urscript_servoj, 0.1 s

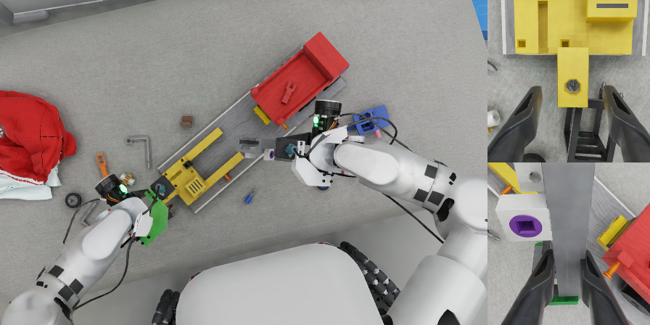R joints -61 -54 71 -14 54 15 35, 295 -84 150, 33 58 -75, 93 -32 16, 16. L joints -57 56 -85 -6 -56 -11 31, 255 143 66, 24 -44 -87, -88 -47 -1, 38. Camera 204 9 1023, 9 -3 -100, -22 -97 1
servoj([-1.0575, -0.9386, 1.2418, -0.2403, 0.9356, 0.2544, 0.6166]) # right
rq_move(157) # right
servoj([-1.0002, 0.9861, -1.4827, -0.0980, -0.9717, -0.1899, 0.5356]) # left
rq_move(22) # left

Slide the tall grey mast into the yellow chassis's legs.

servoj([-1.0167, -0.8931, 1.2162, -0.1990, 0.9046, 0.2197, 0.5632]) # right
rq_move(255) # right
rq_move(23) # left
